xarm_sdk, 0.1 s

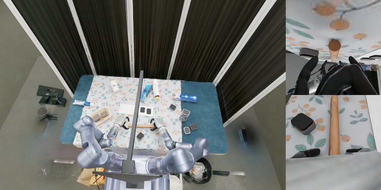R 344 -85 29, -6 75 -66, 100 5 -4, 54, tips -14 87 128, -25 131 142, -30 80 93, -38 85 71, -52 85 59. L 336 107 43, 0 -80 -60, 100 5 -7, 59, tips 25 84 126, 41 134 138, 34 78 80, 43 82 63, 56 84 49. Camera -140 -34 1329, 52 3 -86, 7 -100 1
right.set_servo_cartesian([343.6, -85.2, 28.9, -176.7, -48.8, 90.5])
right.set_gripper_position(456)
right.move_thumb(-14.5, 86.7, 128.3)
right.move_index(-25.2, 130.7, 141.7)
right.move_middle(-29.5, 79.9, 93.5)
right.move_ring(-37.7, 84.9, 71.2)
right.move_little(-51.9, 84.8, 58.7)
left.set_servo_cartesian([335.9, 107.3, 43.4, -173.5, 53.1, 98.1])
left.set_gripper_position(505)
left.move_thumb(24.8, 84.1, 126.5)
left.move_index(41.3, 134.1, 137.9)
left.move_middle(34.1, 78.2, 80.1)
left.move_ring(43.4, 81.6, 63.4)
left.move_little(56.1, 83.6, 48.6)

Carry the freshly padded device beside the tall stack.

right.set_servo_cartesian([334.5, -75.6, 43.5, -179.5, -45.3, 98.3])
right.set_gripper_position(590)
right.move_thumb(-15.2, 83.7, 130.9)
right.move_index(-24.9, 134.5, 142.0)
left.set_servo_cartesian([343.1, 141.8, 56.9, -173.7, 49.3, 102.0])
left.set_gripper_position(560)
left.move_thumb(24.7, 84.4, 126.2)
left.move_index(41.3, 133.7, 137.9)
